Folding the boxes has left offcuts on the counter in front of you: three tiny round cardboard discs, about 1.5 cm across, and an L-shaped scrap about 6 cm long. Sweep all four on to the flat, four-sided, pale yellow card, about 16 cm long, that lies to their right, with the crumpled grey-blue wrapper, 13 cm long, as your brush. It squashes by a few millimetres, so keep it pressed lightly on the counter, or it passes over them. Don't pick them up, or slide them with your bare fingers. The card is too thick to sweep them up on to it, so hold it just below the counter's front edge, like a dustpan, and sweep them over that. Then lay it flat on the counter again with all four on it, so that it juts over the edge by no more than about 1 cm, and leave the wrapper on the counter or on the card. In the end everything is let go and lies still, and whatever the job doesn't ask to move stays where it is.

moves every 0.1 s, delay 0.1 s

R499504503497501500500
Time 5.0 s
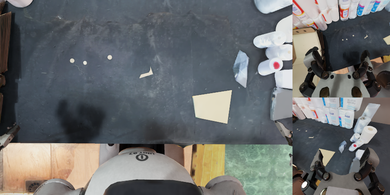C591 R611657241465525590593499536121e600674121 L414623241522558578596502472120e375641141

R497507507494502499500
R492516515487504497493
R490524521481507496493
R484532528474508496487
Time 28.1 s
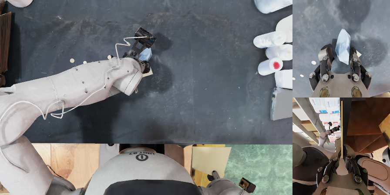C591 R571715175462505593500600495003e555646103 L498713286521591536586501448052e423614239

L526504478499496500490
L529504475499496500490
L532504474498497500490
L535504474498498500490e532499503
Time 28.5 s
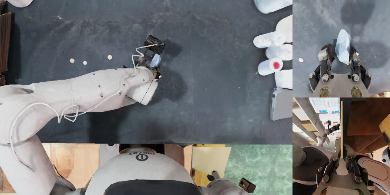C591 R571715175462505593500600495003e555646103 L508713280518591538589501455052e431615241

L537504475e537496500
L537504476
L537504476498503500490
L538504475498505500490e537493493
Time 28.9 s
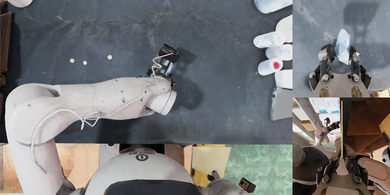C591 R571715175462505592500600495003e555646103 L521713273517591539590501457051e443614241

L537504476498506500490e540489489
L538504476499509500490
L537504476499511500490
L539504472498514499490
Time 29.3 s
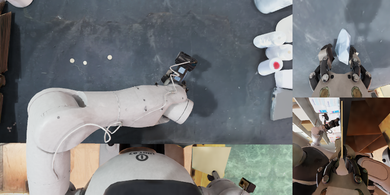C591 R571715175462505592500600495003e555646103 L534713266520591538587501451051e455612238

L539504470498515500490e530497488
L537504469498517500490e527497488
L500500500500500500490
L500500500500500500490
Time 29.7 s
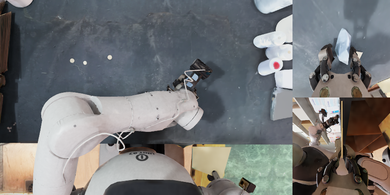C591 R571715175462505592500600495003e555646103 L544713260525591534580500440051e462612235

L493501507
L505501498500504500490
hold
hold
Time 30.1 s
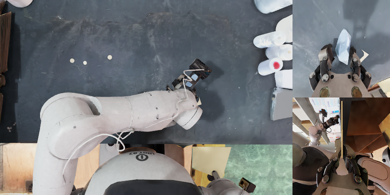C591 R571715175462505592500600495003e555646103 L543713261525591533579500439051e462611235

hold
R500500502 L502501497
R501500504 L506502494499500501490
R501500506 L514502489499506501490
R502499507 L521502484499513500490
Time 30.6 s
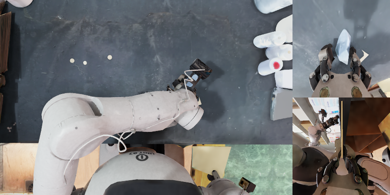C591 R571715175462505592500600494003e555646103 L544713261524591533579501439051e463611235

R502499507 L523503479499512499490
R502499506 L519503479499508500490e509508500
R501499504 L521503475498508500490e509510501
R500499503 L521503473498508500490
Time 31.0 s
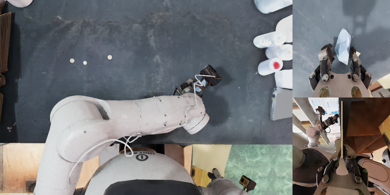C591 R571715177462505592500600494003e556647102 L551713256529591531570502429051e467612233

R500499502 L522503472498512500490
L523503469498516500490
L523503465499518500490
L523503462499520501490e511507497
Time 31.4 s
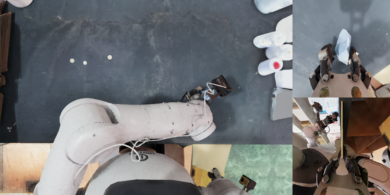C591 R571715177462505592500600494003e556647102 L559713248534591525558501418051e471613232

L521503459498520501490e510509498
L520504457497518500490
L517504456498519500490
L515503455498519501490
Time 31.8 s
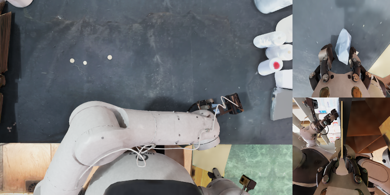C591 R571715177462505592500600494003e556647102 L567713235539591516534501406051e474615231

L511503453498520501490
L510504451497519500490
L507504454498519500490
L504504453497519501490
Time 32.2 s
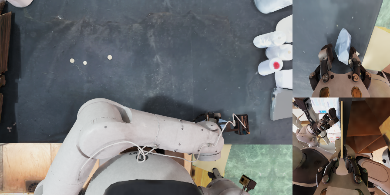C591 R571715177462505592500600494003e556647102 L571713221541591507509503400051e475622233

L500504456496518501490
L499504458496517501490
L497504465498517501490
L497503464497516501490
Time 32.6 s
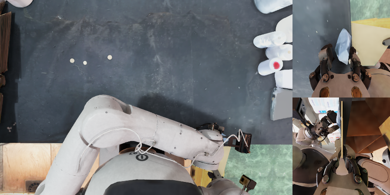C591 R571715177462505592500600494003e556647102 L572713209542591496485503401051e475631235

L495503470498514502490
L495503474497511502490
L497503481497506501490
L498503487498503501490
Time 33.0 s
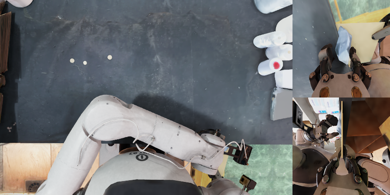C591 R571715177462505592500600494003e556647102 L572713202539591490470502405051e475639237

L497498494
L496493499e499478499
L494488512499500500490e494466500
L495485530503497499490
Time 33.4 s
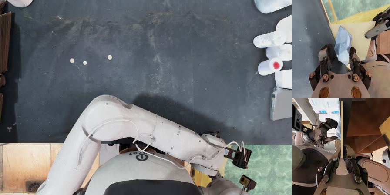C591 R571715177462505592500600494003e556647102 L570712199538591485467498406051e474638237

L489489535502490499490
L483493534500485499490e479474505
R500500498 L474497543500480500490e473469505
R500500495 L467499556503476500490
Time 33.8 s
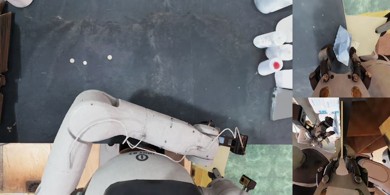C591 R571715177462505592500600494003e555647103 L565708212540591491483498402051e467629239

R496501495 L464499559502473500490
R491502495 L464499556500473500490e467481504
R487502496 L464499555500473499490e470479500
R485501497 L462498559503473500490
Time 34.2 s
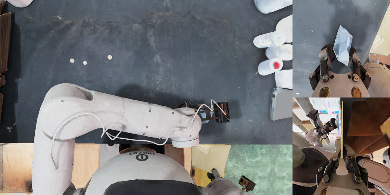C591 R570715177463504593500600495003e554646103 L551709234540592506520498402051e454622242

R486501497 L460498549502475500490
R488501497 L461498540501476500490
R492502498 L460499531500479500490e473487496
R496502499e506497500 L458500526500482499490e473484494
